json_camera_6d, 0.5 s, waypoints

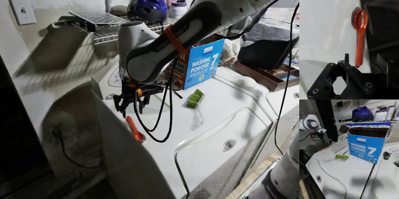R -69 57 730, -4 82 57, -91 21 -36, 62. Camera 539, 3 -82 -57
{"arm": {"position": [-0.069, 0.057, 0.730], "rotation": [0.412, 0.535, -0.737, -0.910, 0.208, -0.358], "gripper": 0.062}}

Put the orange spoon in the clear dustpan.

{"arm": {"position": [-0.068, 0.113, 0.759], "rotation": [0.410, 0.532, -0.741, -0.912, 0.209, -0.354], "gripper": 0.042}}
